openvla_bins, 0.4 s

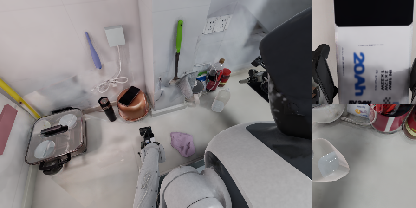R 580 -176 869, -54 -12 83, 74 -53 41, 121. L -36 257 828, -10 12 99, 98 -17 12, 79. Camera 1071, -1 -61 -79

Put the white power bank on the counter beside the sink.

128 128 128 128 128 128 255 85 140 119 128 119 114 80
